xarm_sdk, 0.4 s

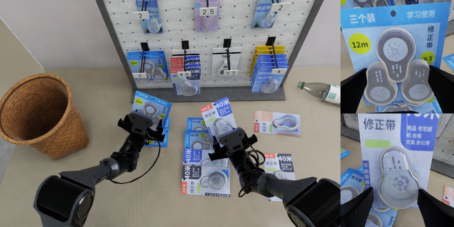R 378 -76 89, 82 29 -48, 40 -91 13, 66. L 422 199 126, 89 -12 -43, -25 -94 -24, 88. Camera 4 -2 927, 48 13 -87, 8 -99 -11
right.set_servo_cartesian([378.2, -75.7, 89.0, 165.4, -59.9, 36.4])
right.set_gripper_position(561)
left.set_servo_cartesian([422.2, 199.0, 125.9, -151.2, -60.3, -40.3])
left.set_gripper_position(752)

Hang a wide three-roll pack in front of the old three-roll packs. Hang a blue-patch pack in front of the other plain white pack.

right.set_servo_cartesian([443.8, -90.1, 121.4, 160.8, -77.4, 25.3])
right.set_gripper_position(211)
left.set_servo_cartesian([447.9, 202.1, 163.0, -171.8, -80.2, -9.6])
left.set_gripper_position(417)
